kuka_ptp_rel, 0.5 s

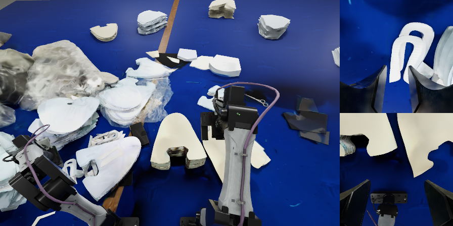R joints -10 86 109 -87 -5 -9, 273 -233 313, 45 -1 -89, 0 -100 0, 87. L joints 53 111 83 -43 4 18, 244 519 74, 25 23 -94, 57 -82 -4, 34. Camera -49 -56 873, 62 1 -78, 0 -100 -1

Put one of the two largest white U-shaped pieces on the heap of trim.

L: PTP_REL {A1 1.19, A2 1.86, A3 -4.07, A4 5.94, A5 0.65, A6 1.15}
L: GRIP(34.6)
